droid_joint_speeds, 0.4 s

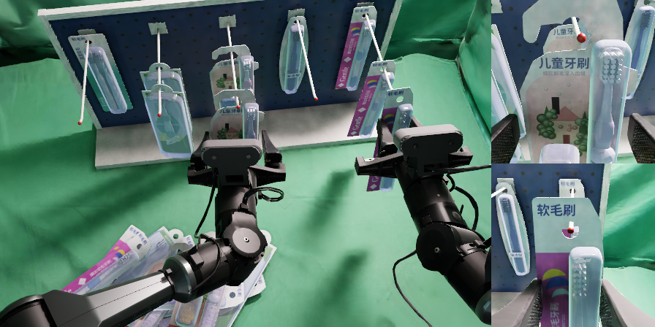R joints 18 77 -45 36 -18 -35, 409 -212 274, 97 11 -22, 11 -99 0, 40. L joints -57 106 -72 -86 -57 69, 409 34 241, 98 3 -22, 3 -100 -2, 83. Camera -8 4 908, 49 2 -87, 0 -100 -2

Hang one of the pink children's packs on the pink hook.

[0.00, 0.00, 0.00, 0.00, 0.00, 0.00, 0.71, 0.20, 0.27, -0.07, 0.54, -0.02, -0.45, 0.29]
